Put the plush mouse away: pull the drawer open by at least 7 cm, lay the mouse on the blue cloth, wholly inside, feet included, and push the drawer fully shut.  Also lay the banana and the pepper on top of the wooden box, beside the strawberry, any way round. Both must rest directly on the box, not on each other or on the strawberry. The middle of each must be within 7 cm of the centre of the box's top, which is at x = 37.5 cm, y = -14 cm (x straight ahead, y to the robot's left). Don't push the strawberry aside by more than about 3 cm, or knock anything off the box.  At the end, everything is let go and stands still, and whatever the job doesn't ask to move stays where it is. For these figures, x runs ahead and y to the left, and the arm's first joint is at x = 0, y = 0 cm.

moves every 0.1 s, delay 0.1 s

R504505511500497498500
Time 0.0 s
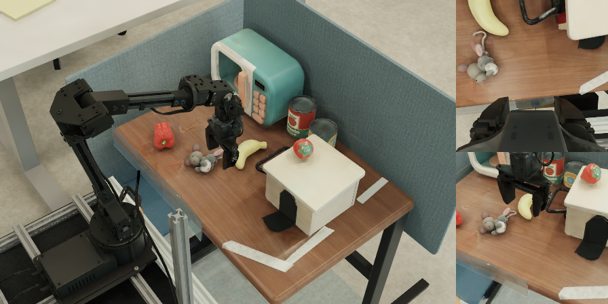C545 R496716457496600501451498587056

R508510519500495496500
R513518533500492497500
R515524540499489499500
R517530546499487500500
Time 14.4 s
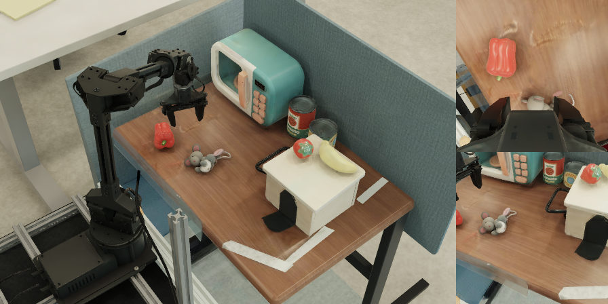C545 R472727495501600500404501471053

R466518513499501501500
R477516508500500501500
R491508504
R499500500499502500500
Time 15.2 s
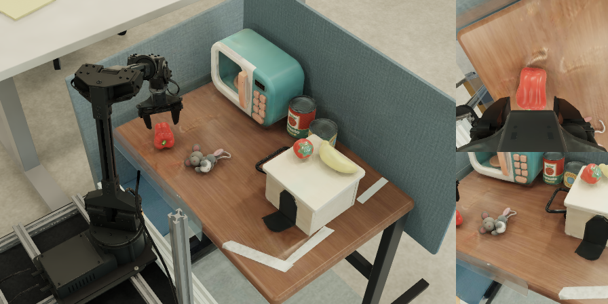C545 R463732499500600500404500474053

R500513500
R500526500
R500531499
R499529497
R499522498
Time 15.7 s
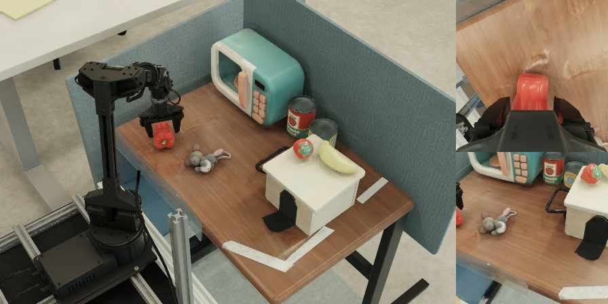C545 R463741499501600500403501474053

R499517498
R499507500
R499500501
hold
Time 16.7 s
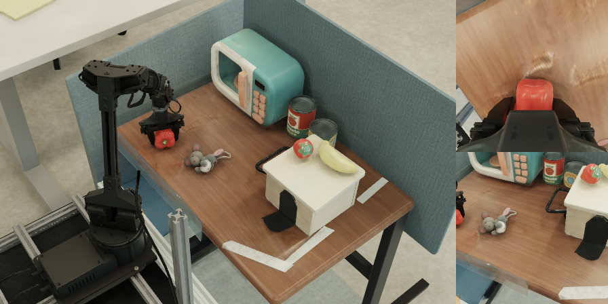C545 R463745499500600500403500475044

R500501500500500500460
R500501500500500500460
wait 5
R508484498
R515469496
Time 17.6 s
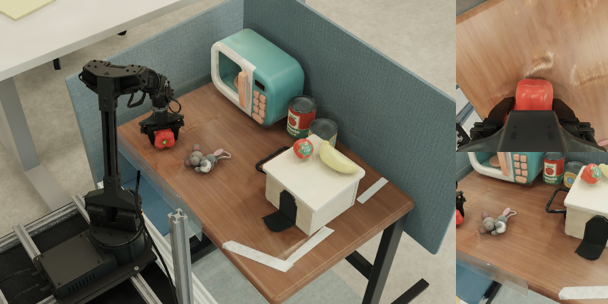C545 R462744498499600498404499474043

R531463482
R545463470503500500490
R555465462502501500490
R560466461501501499490
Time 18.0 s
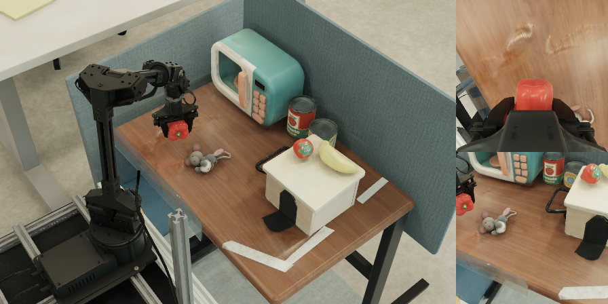C545 R476730490499600499405499468043

R562467459501501499490
R562468459501501499490
R564473458501501499490
R564479457501501499490
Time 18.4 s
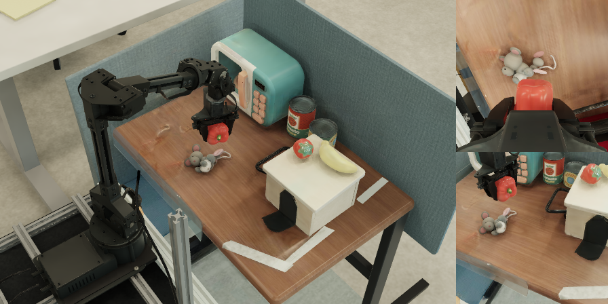C545 R499718475498600500407499463043

R563479455500501499490
R561478453499501500490
R561480453499501500490
R560483453499501500490
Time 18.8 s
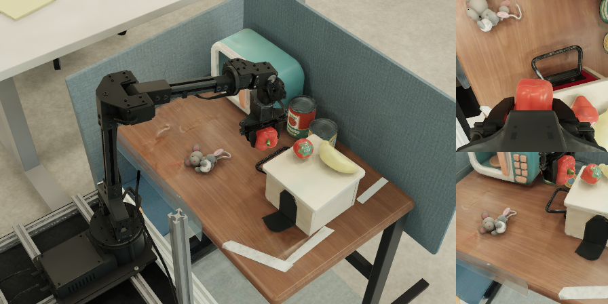C545 R523708459501600501409501459043

R550503459499501501490
R541521465
R521533479499501502490
R507536489
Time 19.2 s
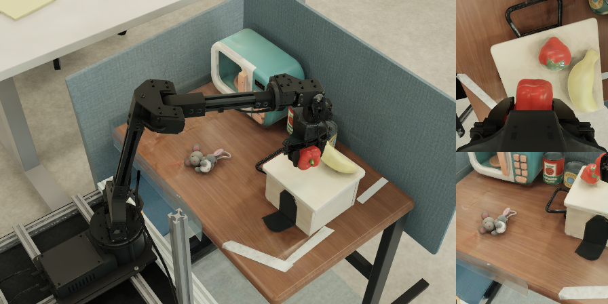C545 R539712447500600501409500459043

R499526497499499500490
R498517501
R499506502
R499499500
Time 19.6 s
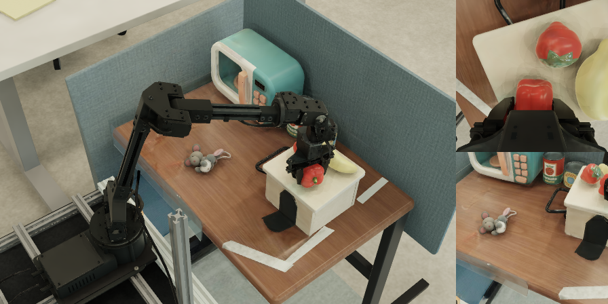C545 R539719446500600501409500459043

R499498499
hold
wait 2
R500500499500499500514
R500500499500499500512
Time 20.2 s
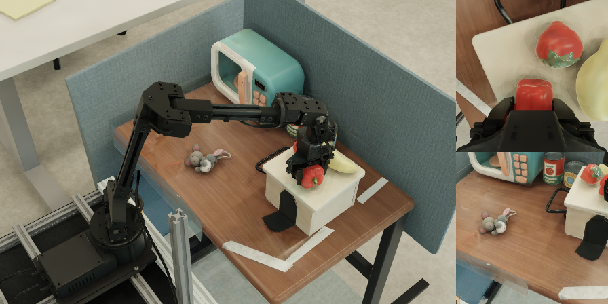C545 R539719446500600501409500459044

R500500499500500500510
hold
hold
hold
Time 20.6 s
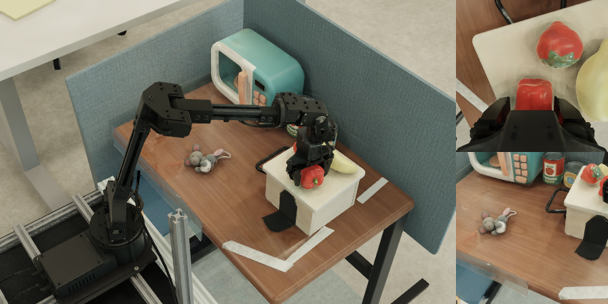C545 R539719446500600501409500459054

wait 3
R499482505500499500500
R498463509500498500500
R490460528500493499500
R481461546501487498500
R475491560500483499500
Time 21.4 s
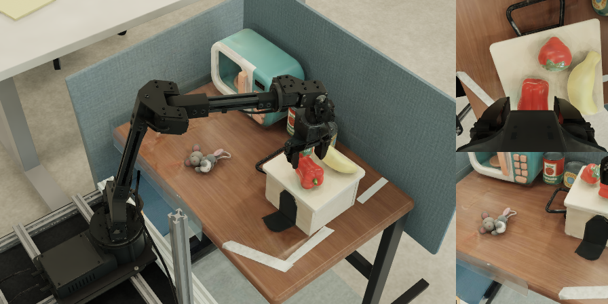C545 R535707454498600500413498451054

R474519565500482499500
R479537549500486500500
R483547532500490501500
R491540515500496501500
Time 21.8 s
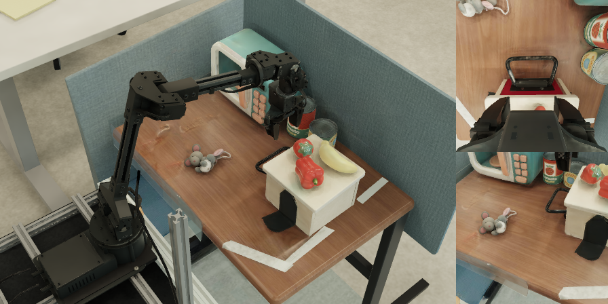C545 R527716474501600501425501434054

R496529505
R499511500
R501500497500502501500
R501497498
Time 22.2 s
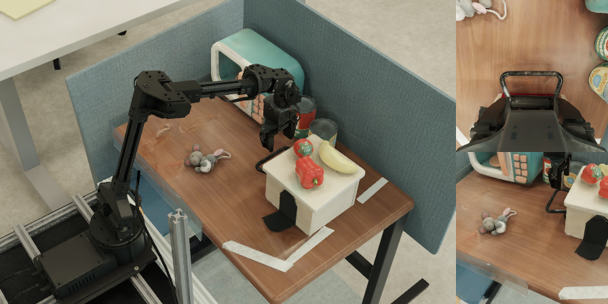C545 R526723475500600500425500434054

hold
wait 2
R502514498500501500477
R504529495500501500477
R503535495500501501486
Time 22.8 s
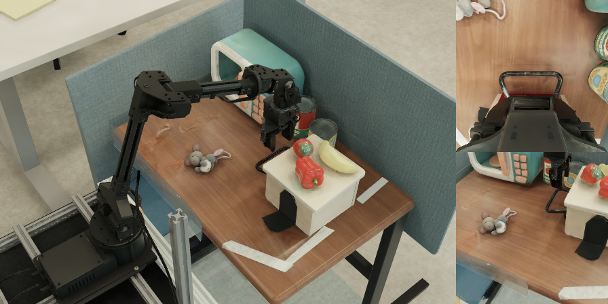C545 R527726474501600501425501434033

R502534494
R501527497
R499522499
R495516505500499500500
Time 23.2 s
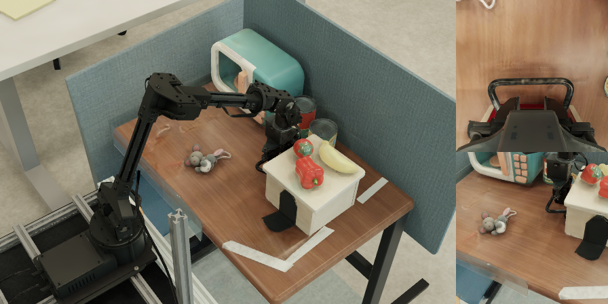C545 R527737473500600500424500435032

R491512510
R485502518
R479494524
R475494529
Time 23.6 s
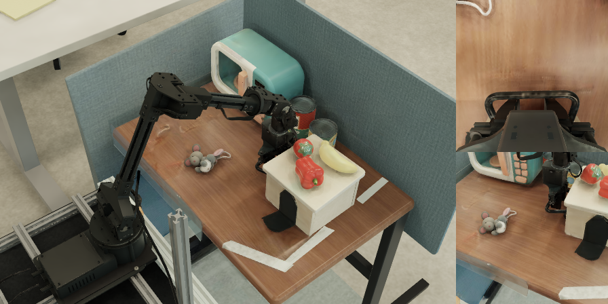C545 R525739476500600499422499437032

R470497535500497500500
R469501540501496500500
R471504542501496500500
R475503536501497500500
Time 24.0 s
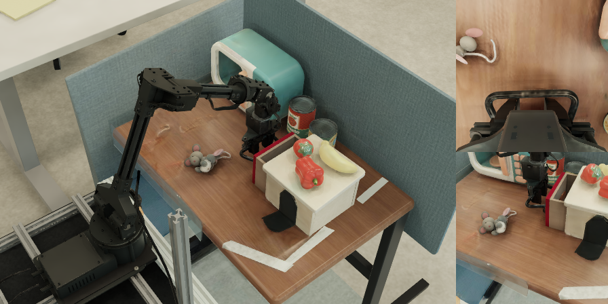C545 R515739487500600499423499437032

R478500529501497500500
R483500522
R486500518
R492500511
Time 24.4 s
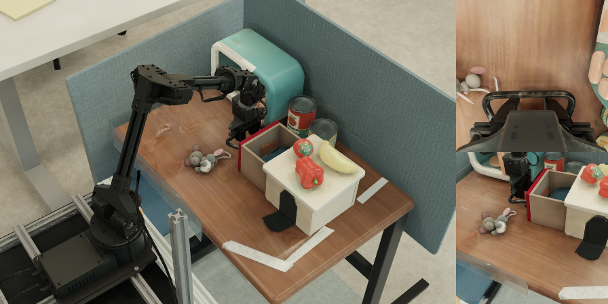C545 R510739495501600499424500436032

R497500506501500501500
R502496496
R507492487
R506488490
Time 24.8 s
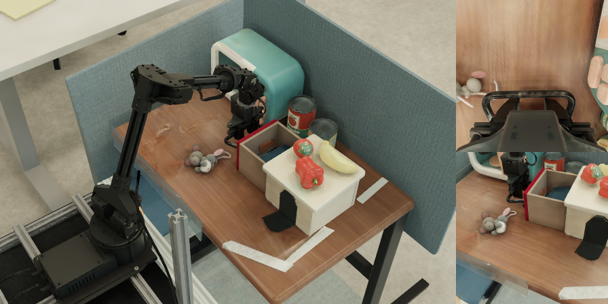C545 R509739495500600499425499434032

R505486495
R503493500
R500500503
R500501503
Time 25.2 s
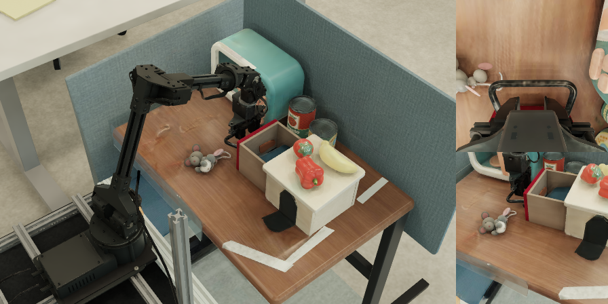C545 R510736493499600498424498435032

R500500502
hold
R501499502
R501499502
R500499502
R501499502
R501499502
hold
R501499502
R500499502
R500499502
R501499502
R501499502
hold
hold
R501499502
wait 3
R499485500501496499514
R497471499500493500514
R488467495500480499509
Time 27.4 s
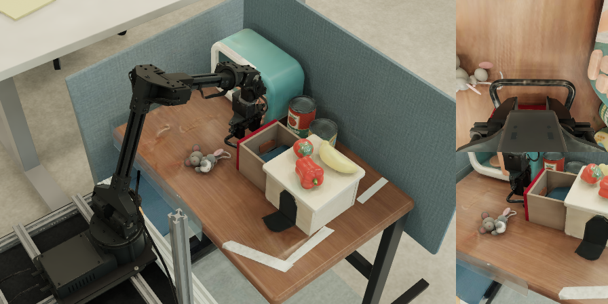C545 R510732493498600498427497432044

R481470492501467499500
R479479489501462500500
R478486489500461500500
R479492489499461500500
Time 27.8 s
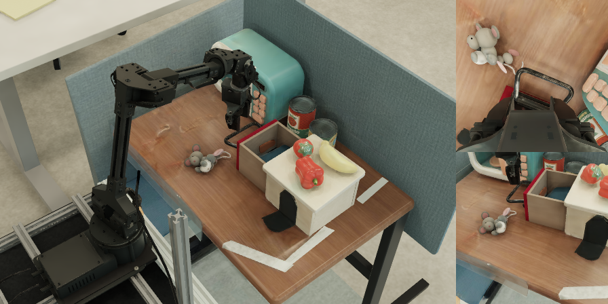C545 R504723490499600501470501405045

R479494489499460499500
R480499488499461499500
R480502488499461500500
R482513489500463499500
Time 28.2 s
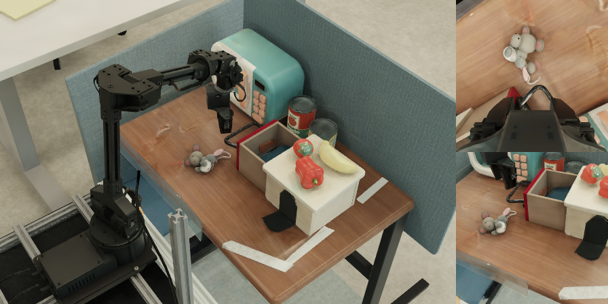C545 R496722485498600499528500404045

R484522490501466499500
R490529492499480500500
R498531495499493500500
R500517497499497500500
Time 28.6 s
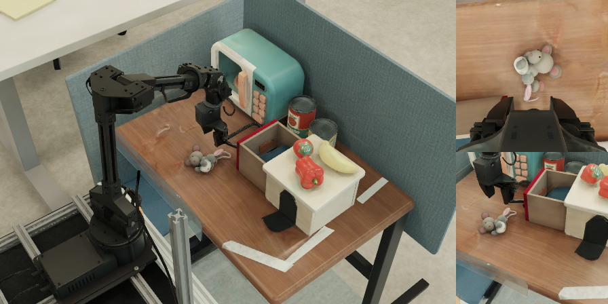C545 R493730483500600503555502417045

R499505496
R500500497
hold
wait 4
R499514498
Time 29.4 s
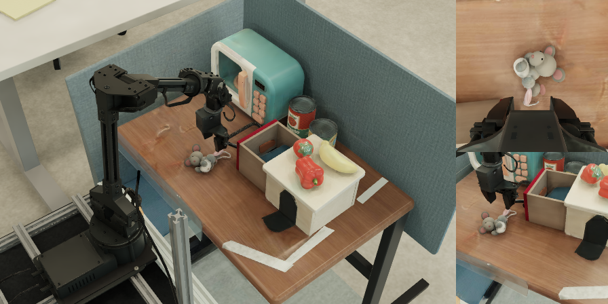C545 R492732483500600501556501417045

R499527499
R499531498
R499529498
R499522498
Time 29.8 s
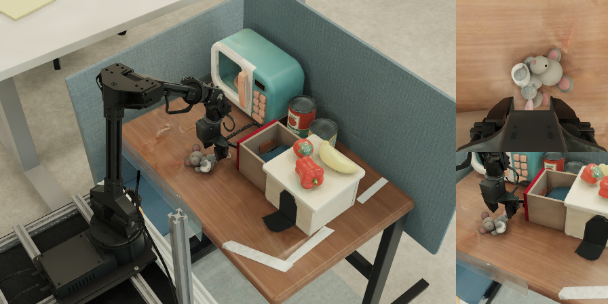C545 R493741483500600502556501417045

R499517498
R499507499
R499500500
hold
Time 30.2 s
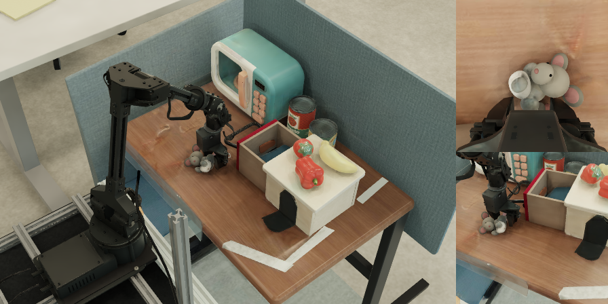C545 R492745482500600501556501417045

hold
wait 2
R501500500499500500460
R501500500500500499460
R499500500500500500467
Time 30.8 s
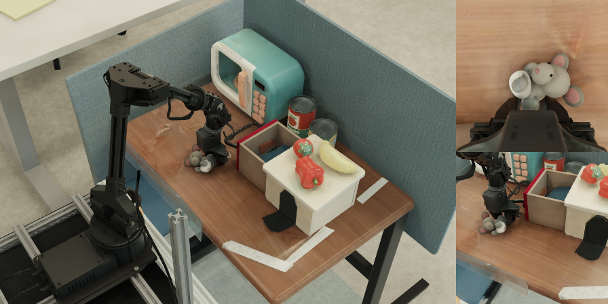C545 R492745482500600501557500418015

R500500500500500500485
R500500500500501500488
R500500501500501500488
R500500501500500500488
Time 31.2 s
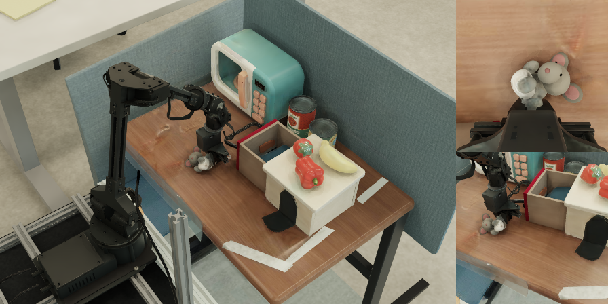C545 R492745482500600501557500418012

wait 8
R501484501
R503468502500501500490
R510452499501510499490
R518440496502519498490
R524447493502529498490
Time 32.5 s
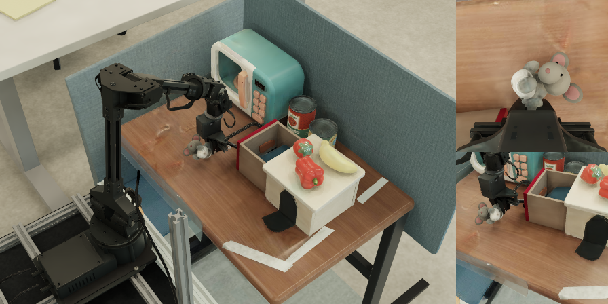C545 R494730482498600498547499412012

R529457491502537498490
R530475490501539499490
R530486491501539499490
R529492490500539500490
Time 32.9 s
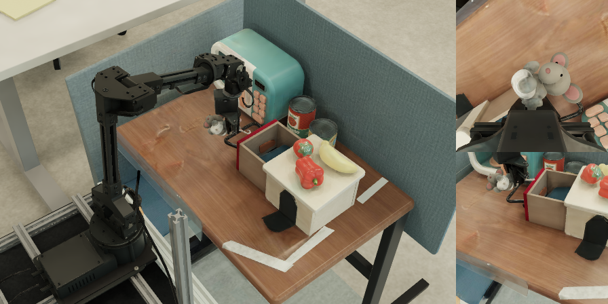C545 R505717479502600500495500400012

R528493489500539501490
R527494490501539501490
R527494490501539501490
R528495489500538501490
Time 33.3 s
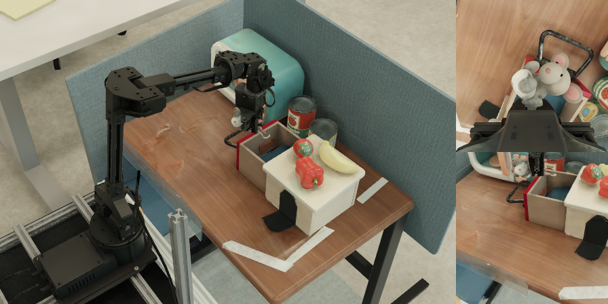C545 R516715475501600499443500418012

R527497489500539501490
R522503491501531501490
R517507493501522501490
R507505497500511501490
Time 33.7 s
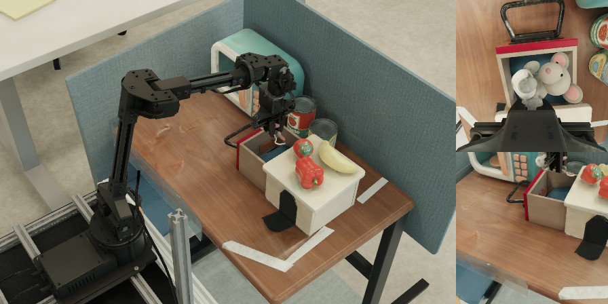C545 R524715472500600499413499450012

R500500501501503500490
R498498502
R498499502
R499499502
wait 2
R499511501
R498523501
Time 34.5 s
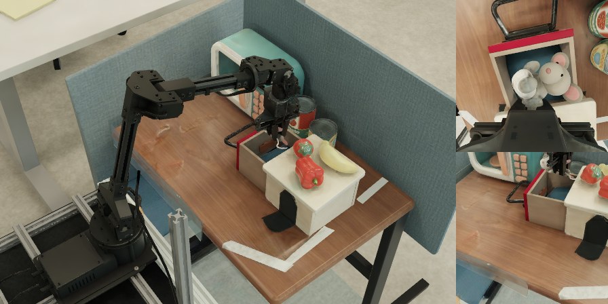C545 R525717472501600499412500453012

R498527498
R500524497
R500523498
R499523499
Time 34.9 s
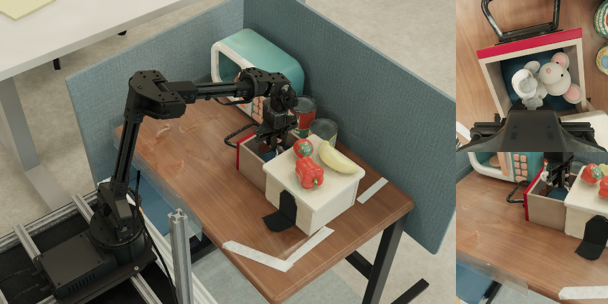C545 R525725472501600500412501453012

R498519499
R499516499
R500513498
R500513497
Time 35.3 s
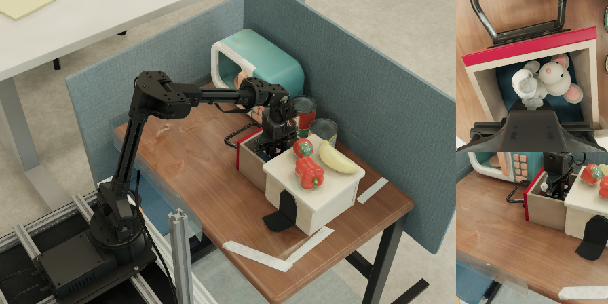C545 R525732472501600500411501454012

R500505499
R500498499
R499498499
R500499499
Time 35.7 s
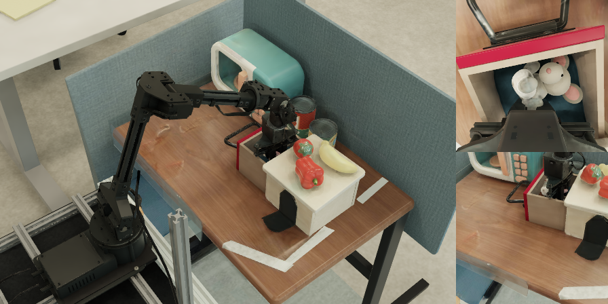C545 R525733472501600500411501454012

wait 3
R500499500500500501521
R500500500500500501521
R500500499500500501516
hold
hold
